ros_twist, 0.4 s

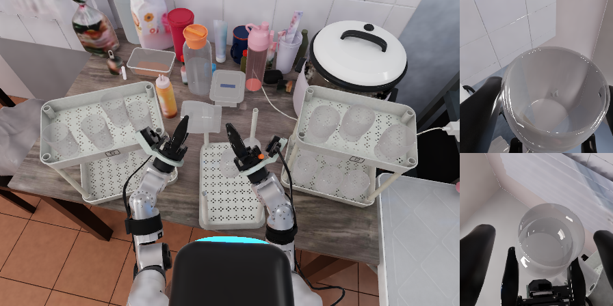R 372 -3 377, 68 53 50, 62 -5 -79, 71. L 394 90 382, 64 -47 61, -69 1 73, 68. Camera -4 6 907, 51 -1 -86, 1 -100 2

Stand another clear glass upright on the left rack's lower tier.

right_twist: {linear: {x: 0.000, y: -0.018, z: -0.052}, angular: {x: -0.43, y: 0.16, z: -0.12}}
right_gripper: {position: 0.072}
left_twist: {linear: {x: -0.022, y: 0.045, z: -0.078}, angular: {x: 0.49, y: 0.08, z: 0.19}}
left_gripper: {position: 0.055}
